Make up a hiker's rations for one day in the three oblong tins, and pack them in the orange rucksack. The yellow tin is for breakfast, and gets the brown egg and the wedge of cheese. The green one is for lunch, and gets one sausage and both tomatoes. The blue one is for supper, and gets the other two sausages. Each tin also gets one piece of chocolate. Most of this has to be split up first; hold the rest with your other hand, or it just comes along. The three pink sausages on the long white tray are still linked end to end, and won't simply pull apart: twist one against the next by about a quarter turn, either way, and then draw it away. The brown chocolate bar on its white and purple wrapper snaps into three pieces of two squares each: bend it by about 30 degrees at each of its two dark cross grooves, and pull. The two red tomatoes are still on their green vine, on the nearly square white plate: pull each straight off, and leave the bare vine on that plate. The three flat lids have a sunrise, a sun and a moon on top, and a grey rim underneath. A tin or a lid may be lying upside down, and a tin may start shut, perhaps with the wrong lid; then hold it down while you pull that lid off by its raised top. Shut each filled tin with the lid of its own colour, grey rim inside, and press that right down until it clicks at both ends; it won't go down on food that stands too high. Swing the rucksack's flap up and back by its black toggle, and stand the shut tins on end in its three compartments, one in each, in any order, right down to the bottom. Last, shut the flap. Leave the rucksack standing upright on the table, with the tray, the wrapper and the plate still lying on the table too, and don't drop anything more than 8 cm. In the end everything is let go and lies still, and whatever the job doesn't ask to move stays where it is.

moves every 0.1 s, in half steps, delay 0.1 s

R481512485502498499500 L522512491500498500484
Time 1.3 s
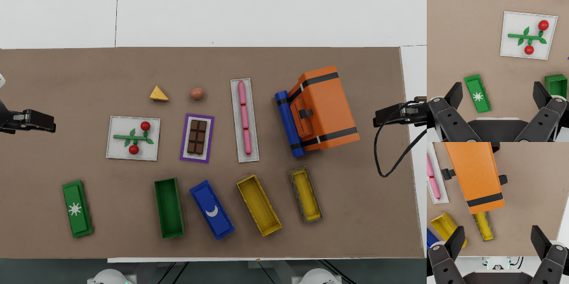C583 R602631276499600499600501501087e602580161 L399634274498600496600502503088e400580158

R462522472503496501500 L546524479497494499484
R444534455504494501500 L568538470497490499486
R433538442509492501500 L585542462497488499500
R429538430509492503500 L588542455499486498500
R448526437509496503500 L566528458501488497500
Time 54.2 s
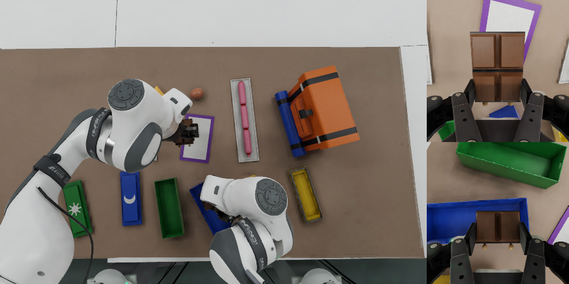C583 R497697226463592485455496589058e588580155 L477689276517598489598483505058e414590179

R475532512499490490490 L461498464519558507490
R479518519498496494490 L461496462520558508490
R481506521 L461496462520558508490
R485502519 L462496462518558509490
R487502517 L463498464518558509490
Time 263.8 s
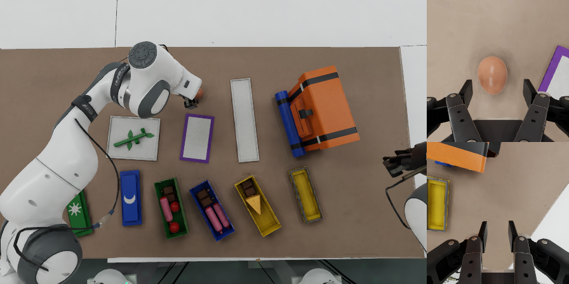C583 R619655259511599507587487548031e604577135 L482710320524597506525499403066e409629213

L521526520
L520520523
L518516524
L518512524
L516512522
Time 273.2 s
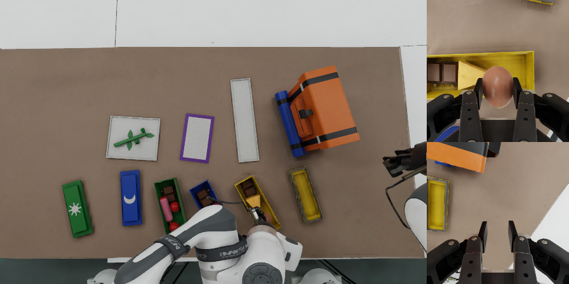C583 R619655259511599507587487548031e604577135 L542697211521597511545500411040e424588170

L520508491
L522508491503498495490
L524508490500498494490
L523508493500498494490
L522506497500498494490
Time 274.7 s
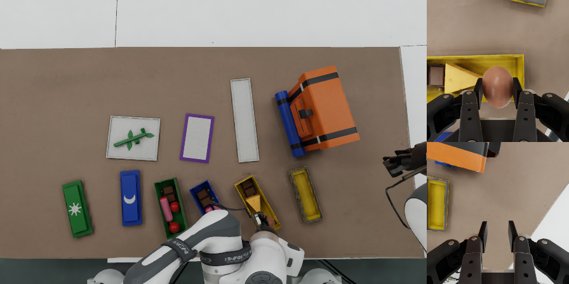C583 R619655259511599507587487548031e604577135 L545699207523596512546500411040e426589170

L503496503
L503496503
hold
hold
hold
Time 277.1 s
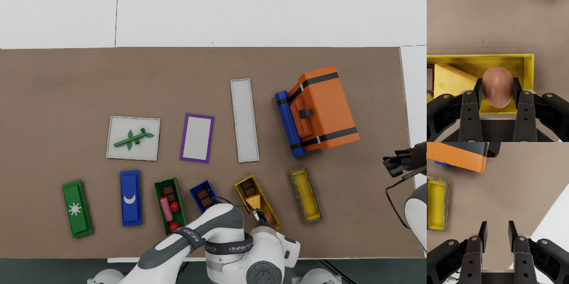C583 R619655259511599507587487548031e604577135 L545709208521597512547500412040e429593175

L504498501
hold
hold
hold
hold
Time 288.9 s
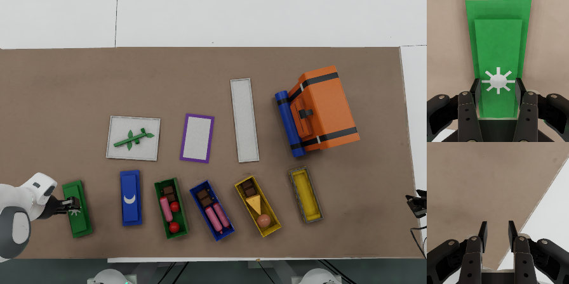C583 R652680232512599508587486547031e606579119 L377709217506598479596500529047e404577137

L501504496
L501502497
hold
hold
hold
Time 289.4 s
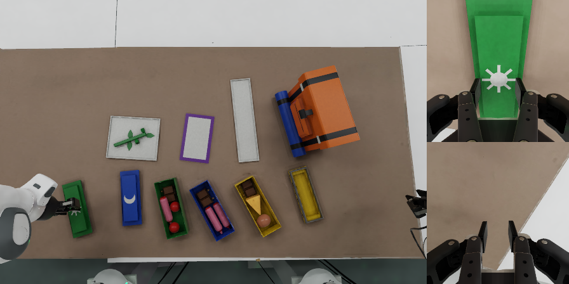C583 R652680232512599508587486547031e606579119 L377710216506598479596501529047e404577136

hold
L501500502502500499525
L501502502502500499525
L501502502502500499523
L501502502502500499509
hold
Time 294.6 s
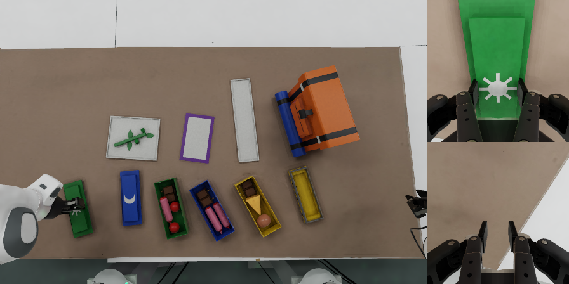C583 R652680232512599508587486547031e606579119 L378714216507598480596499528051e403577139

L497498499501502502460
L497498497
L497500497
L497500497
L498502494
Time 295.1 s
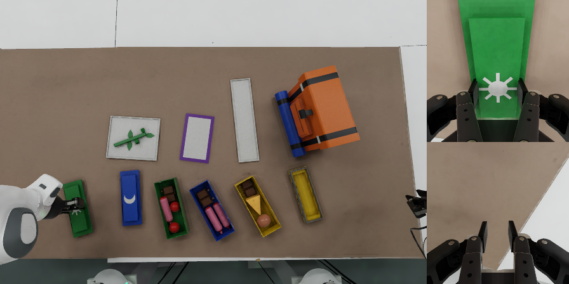C583 R652680232512599508587486547031e606579119 L378714217506598480596499527051e403577138

L498502494
L499502496
L497498499
L497496499
L503478501
L506462500502500499490
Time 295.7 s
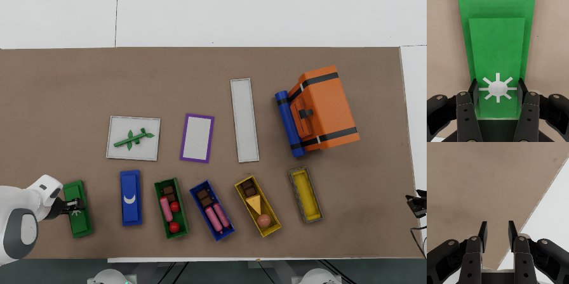C583 R652680232512599508587486547031e606579119 L378714216506598480596500527051e403577137

L528436503
L549414507505500496490
L583406511506500494490
L612408516510498491490
L621426516510498491490
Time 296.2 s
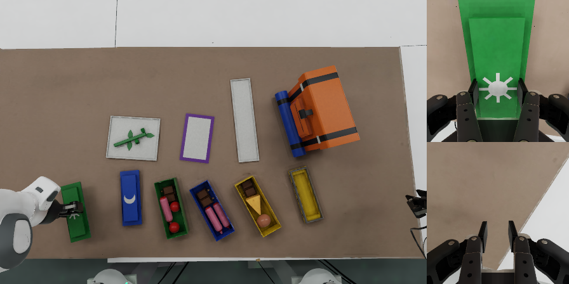C583 R652680232512599508587486547031e606579119 L384703215506598480597499525051e407578128

L618444514508496491490
L612458514507496489490
L580474512505496490490
L578480513503496491490
L585480515503496489490
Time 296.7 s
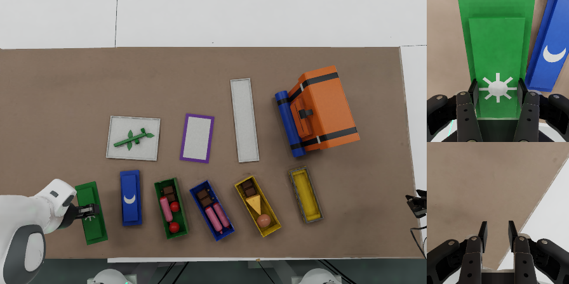C583 R652680232512599508587486547031e606579119 L402693216507599485597496524051e410580116

L602476516505496488490
L583478515503496491490
L587476514503496491490
L593476514505496490490
L605476514505496488490
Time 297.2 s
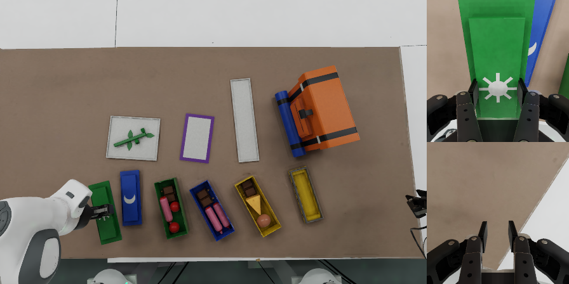C583 R652680232512599508587486547031e606579119 L415691217510599487597494524051e410581114

L584480513503498491490
L587482514505498490490
L593484516505496488490
L607486518505496488490
L586488519505496490490
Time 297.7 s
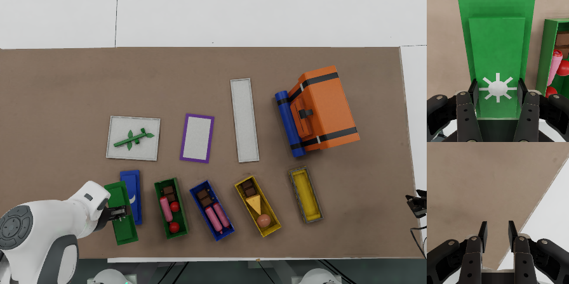C583 R652680232512599508587486547031e606579119 L429689217512599489597491523051e410582112

L590492519505496490490
L597496521505496488490
L610500523504496486490
L591500521502498487490
L591512521500498487490
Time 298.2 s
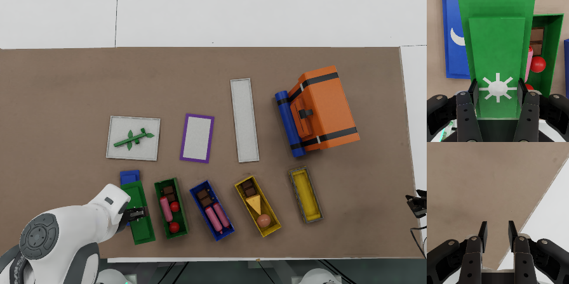C583 R652680232512599508587486547031e606579119 L443687217514599493597488522051e410582111

L588520524498496488490
L590526524498496488490
L588526524498496486490
L574520522496496487490
L564518522496496487490
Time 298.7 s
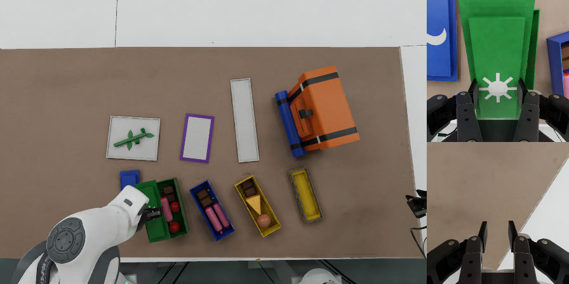C583 R652680232512599508587486547031e606579119 L453690218515599496597486521051e410581114

L557518520496496489490
L555518520496496489490
L554518518496496489490
L554518516496496489490
L552518517496496489490
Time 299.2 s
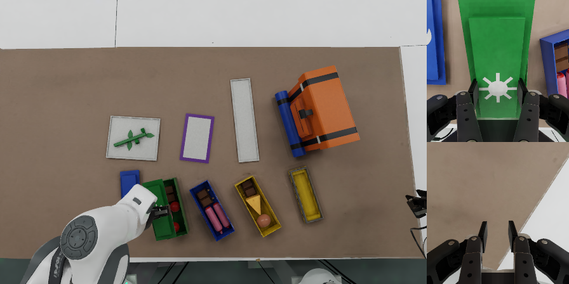C583 R652680232512599508587486547031e606579119 L458693219516599496597486521051e410580117

L552518517496496489490
L547514516494496489490
L543510516494494489490
L538506515494494489490
L537504516496494489490
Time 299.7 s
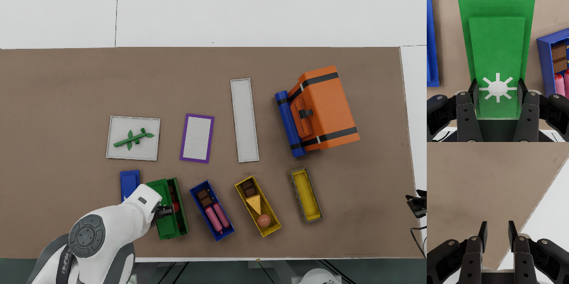C583 R652680232512599508587486547031e606579119 L460695219516599496597485521051e410580120

L537504516496496489490
L536504514496496489490
L529506512495498491490
L520508508496498495490
L511506507
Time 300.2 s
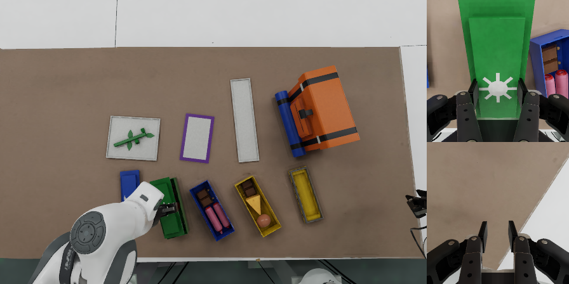C583 R652680232512599508587486547031e606579119 L463694220520598496596482523051e410579122

L505504503
hold
L497496499
L495496497
L495496497
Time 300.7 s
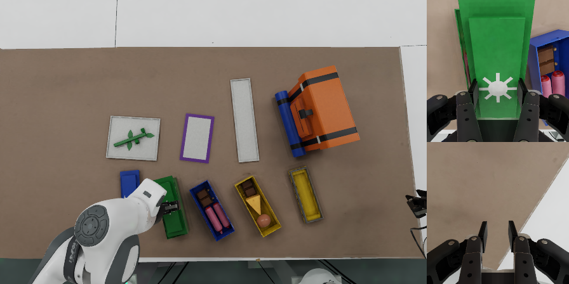C583 R652680232512599508587486547031e606579119 L465696221521598494595481523051e410579125

L493496498
L493496498
L493496498
L493496498
L493496498
L493498498
L493500498
L492502496
L494502496
L495502497
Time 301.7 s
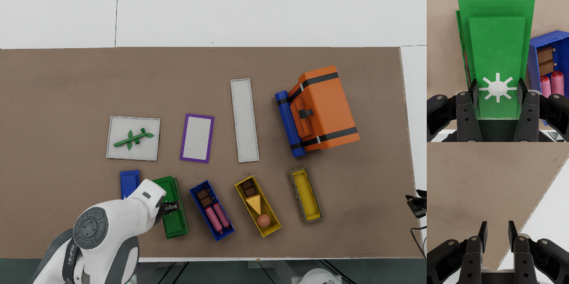C583 R652680232512599508587486547031e606579119 L465695221521598495595481523051e410579124

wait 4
L500506500
L500510500497502499490
L500518500
L501522502
L503528503
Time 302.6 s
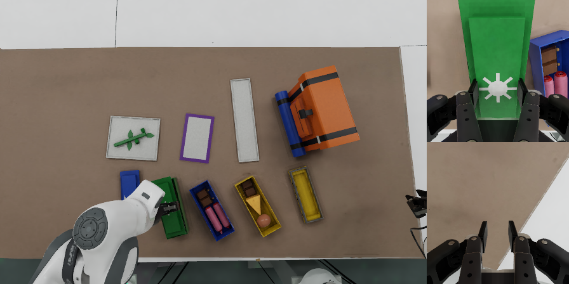C583 R652680232512599508587486547031e606579119 L464696220520598495595482524051e411579124

L506530506
L509532508
L511532509
L513528506
L514524504
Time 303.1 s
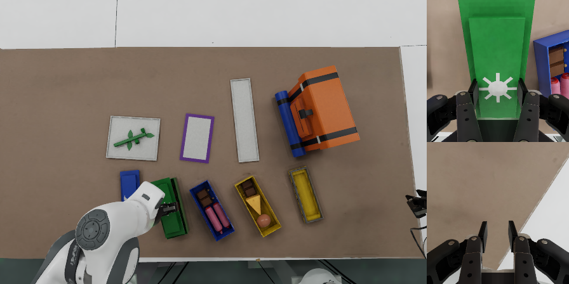C583 R652680232512599508587486547031e606579119 L463699219519598495595483524051e411579124

L515520500496502495490
L516516497496502495490
L517516494496502495490
L518514490496504495490
L517516493494504496490
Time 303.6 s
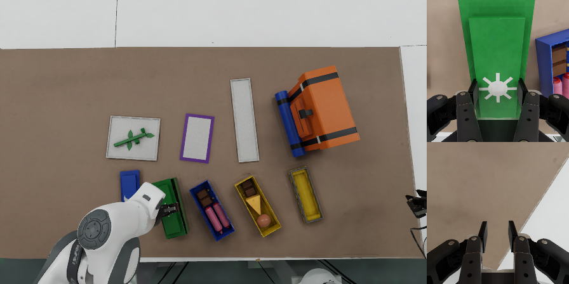C583 R652680232512599508587486547031e606579119 L463700218520598494595482525051e411579125

L515516493492504494490
L513518496487504494490
L514520498485504492490
L513520500485504492490
L511520503484504490490
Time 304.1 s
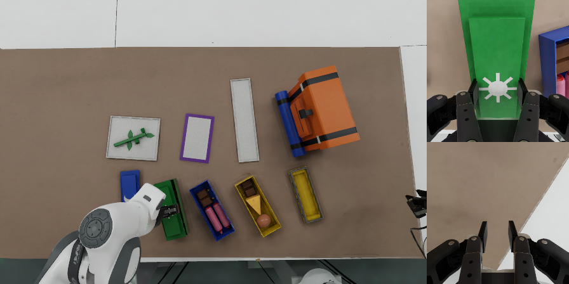C583 R652680232512599508587486547031e606579119 L463701216520598492595483526051e411579125

L508516506485504492490
L506512504487504494490
L504512507489506497490
L504510507490506501490
L505512509490506507490
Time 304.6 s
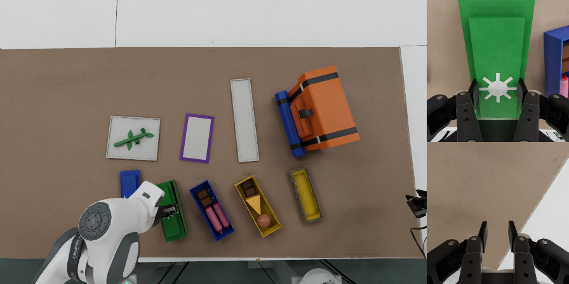C583 R652680232512599508587486547031e606579119 L462703216521597487595483527051e411578128

L506514511489506512490
L508514512488504516490
L511516513489504518490
L511518513487504519490
L511518513487504519490
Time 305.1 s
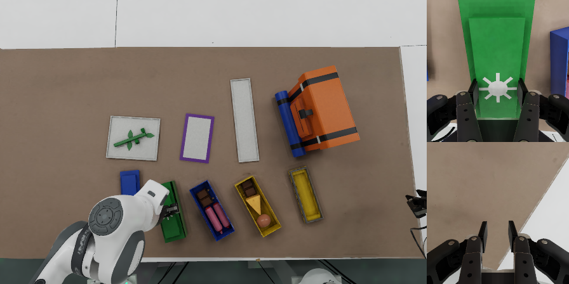C583 R652680232512599508587486547031e606579119 L462703215513598484596492527051e411578131

L508526504485504513490
L507536496486504509490
L504546486485504505490
L499552477483504506490
L498556473483504506490
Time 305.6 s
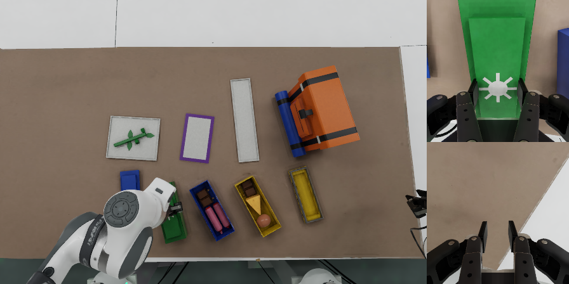C583 R652680232512599508587486547031e606579119 L462705214507598480596499527051e412578135

L497560470483504506490
L495558477485504505490
L492556482487502504490
L488552495489500504490
L484546509490498503490
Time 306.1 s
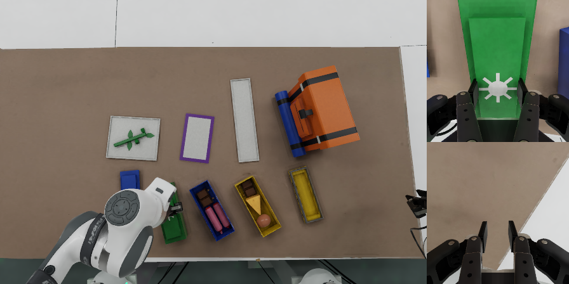C583 R652680232512599508587486547031e606579119 L462705214507597479596499527051e412578136

L483546514492498502490
L482544516492498502490
L491534518494500502490
L499524517497502503490
L506512517499504503490
L512502519501506502490
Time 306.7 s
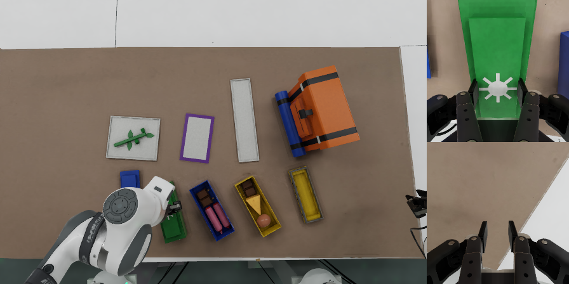C583 R652680232512599508587486547031e606579119 L462705215507597479596499528051e412578136

L512502519501506502490
L512502519501506502490
L514502517
L514504517
L514504517
L512504517
L513504515
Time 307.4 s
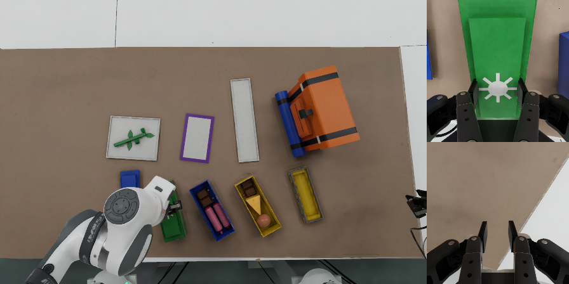C583 R652680232512599508587486547031e606579119 L462705216506598480596500527051e412578137

L513506508
L510506505
L505504503
hold
L495502497
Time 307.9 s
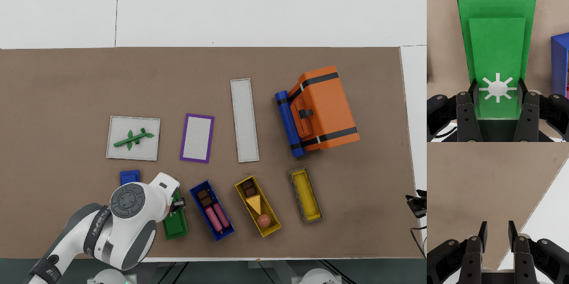C583 R652680232512599508587486547031e606579119 L464705217506598479597500526051e412578141

L495502497
L494502496
L494502496
L494502496
L494502496
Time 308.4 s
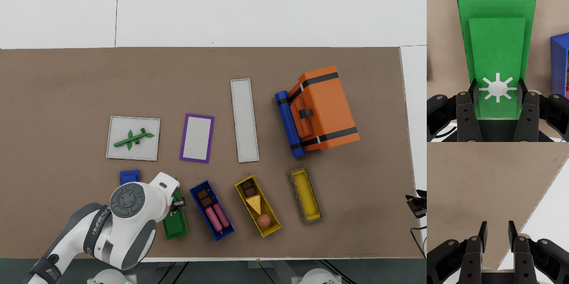C583 R652680231512599508587486547031e606579119 L464705217506598479597500526051e411578141

L494502496
L494502496
L494502496
L494502496
L494502496
L494502496
L494502496
L494502496
L494502496
L494502496
L494502496
L494502496501500502514
L494502496501500502514
L494502496501500502514
L495500497501500502507
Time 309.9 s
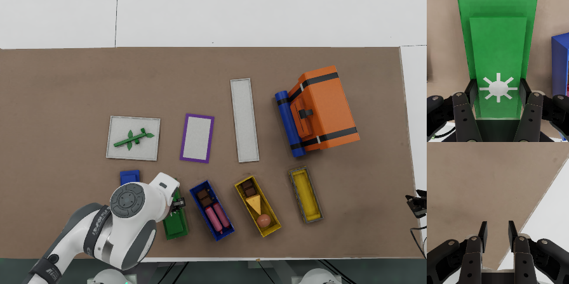C583 R652680231512599508587486547031e606579119 L464706217506597478597500526061e411578141

L501494504
L501494504
L501494504
L501494504
L501494502
L501494502
L503494501
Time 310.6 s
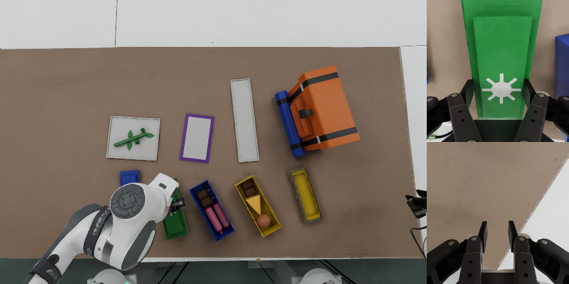C583 R652680232512599508587486547031e606579119 L463706217505598479597500526064e411578141

L503492501
L503492501
L502476506
L499458511
L480438517502504499500
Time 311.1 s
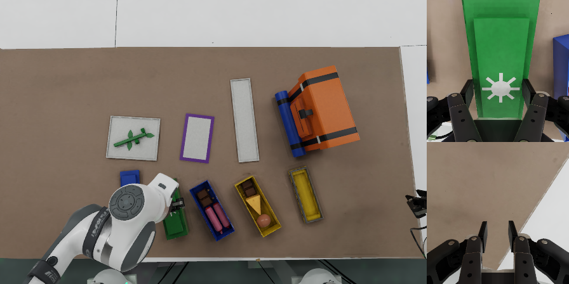C583 R652680232512599508587486547031e606579119 L463705217505598480597500526064e411578139

L458424526504506499500
L431438526508510499500
L413458524510514499500
L407480517511516501500
L401506511509516501500
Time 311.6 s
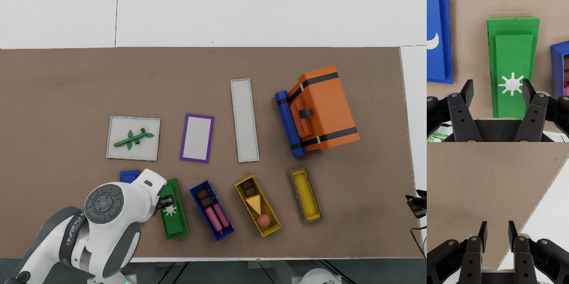C583 R652680232512599508587486547031e606579119 L455694223504599485597499523064e411578132

L399524507511516503500
L400536509513516502500
L424532506509512501500
L430538504509512501500
L437542506509512501500
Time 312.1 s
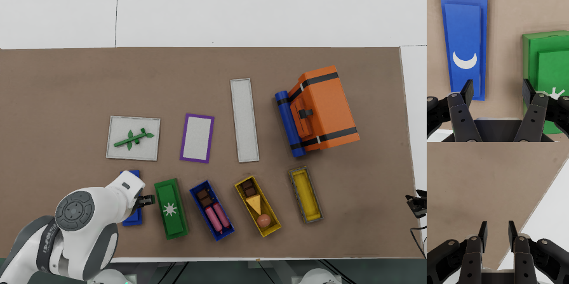C583 R652680231512599508587486547031e606579119 L439697225502600491599500516064e410578127

L439546505509512501500
L442544504508510499500
L454534502506510500500
L463530502504508501500
L470526503503508501500
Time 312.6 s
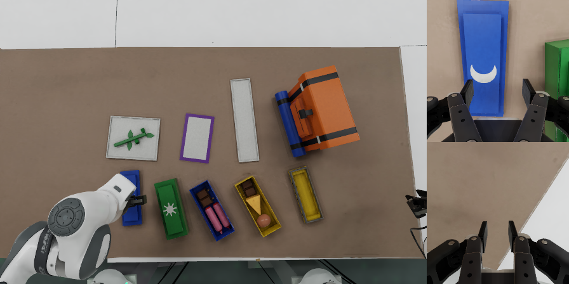C583 R652680231512599508587486547031e606579119 L431704226501600497599500512064e409578126

L473526502502508499500
L476526504502506499500
L476526504502506499500
L477526505
L478528505500506500500
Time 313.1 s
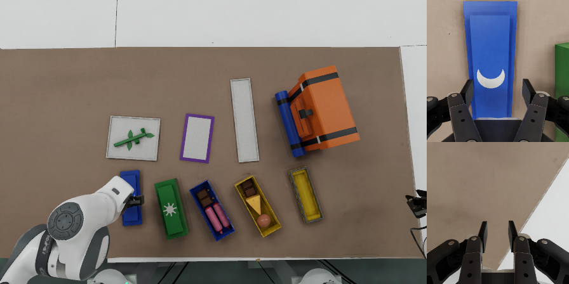C583 R652680231512599508587486547031e606579119 L428707226500600500599500510064e409578127

L480526504499506498500
L485522505497506499500
L487520504497506499500
L489516506
L490516507
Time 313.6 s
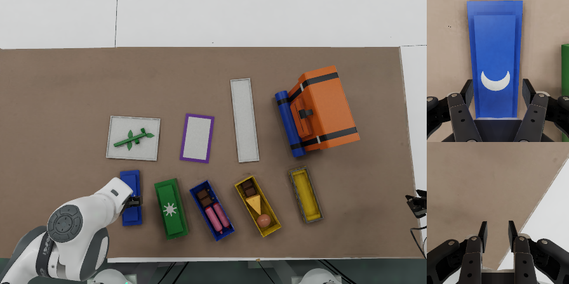C583 R652680231512599508587486547031e606579119 L427709225499600501600501509064e409578127

L491516505
L491516505
L493514504
L496512506
L499506504
L501502504
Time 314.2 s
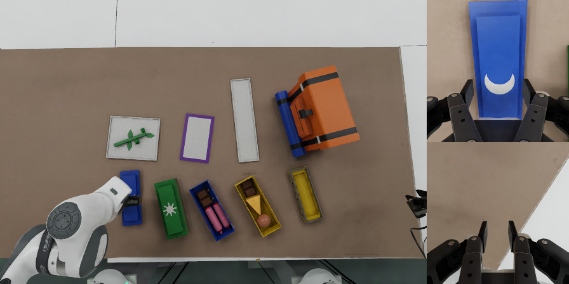C583 R652680231512599508587486547031e606579119 L425711226500600500600500507064e409578129

L503496503
L503494503
L503494503
L503496501
hold
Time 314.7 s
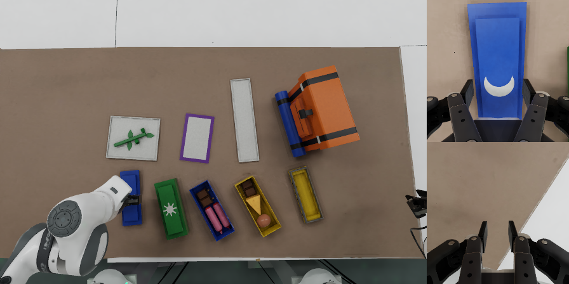C583 R652680231512599508587486547031e606579119 L425711226500600500600500507064e409578130

hold
hold
hold
hold
hold
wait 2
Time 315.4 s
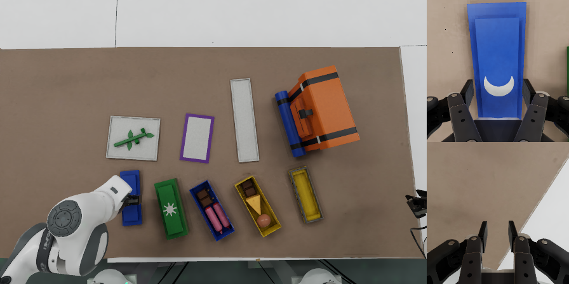C583 R652680231512599508587486547031e606579119 L425711226500600500600500507064e409578130

hold
L500498500500498500508
L500498500500498500508
L500498500500498500507
hold
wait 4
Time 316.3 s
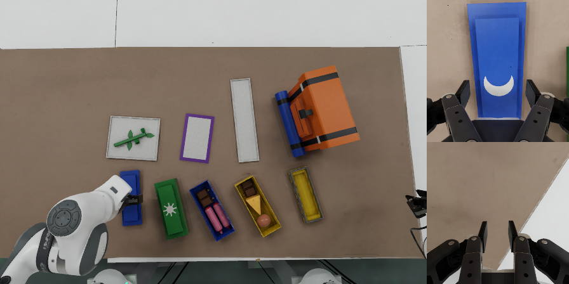C583 R652680231512599508587486547031e606579119 L425711226500600500600500507072e409578130

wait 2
L501506497
L503510497500498500500
L503516497
L503522497500496500500
L503528497
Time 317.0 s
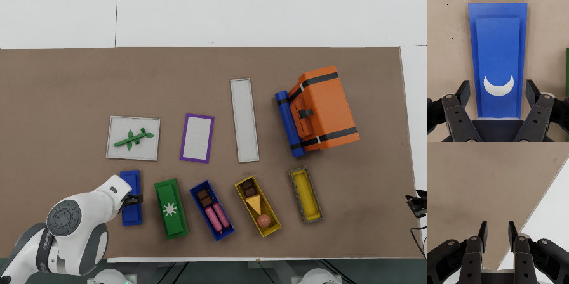C583 R652680231512599508587486547031e606579119 L426711226500600499600500509072e409578130

L504528499
L504524499
L504520499
L502516499
L502514499
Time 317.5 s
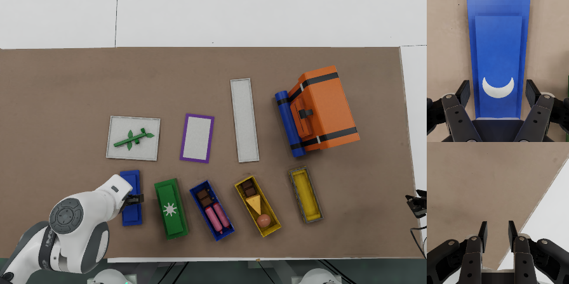C583 R652680231512599508587486547031e606579119 L426713226500600498599500510072e409578132

L502512499
L502512499
L502508499
L500504500
hold
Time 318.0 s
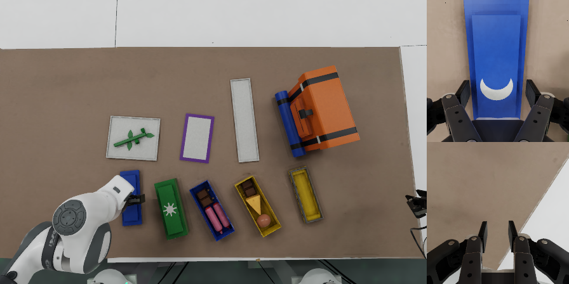C583 R652680231512599508587486547031e606579119 L426714226500600499600500510072e409578133

hold
hold
hold
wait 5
R520500502 L500500500500500500460
R541500504 L500500500500500500460
